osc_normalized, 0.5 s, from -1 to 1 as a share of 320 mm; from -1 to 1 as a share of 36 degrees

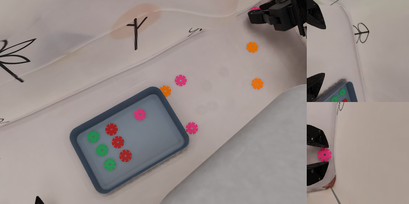R 457 -385 45, 56 4 -83, 8 -100 1, 30. L 267 340 97, 78 -22 -58, -28 -96 0, 92. Camera 156 62 880, 22 -10 -97, -43 -90 0

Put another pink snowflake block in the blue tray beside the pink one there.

[-0.131, 0.313, 0.032, 0.006, -0.002, 0.443, 0.58, 0.000, 0.000, 0.000, 0.000, 0.000, 0.000, -1.00]
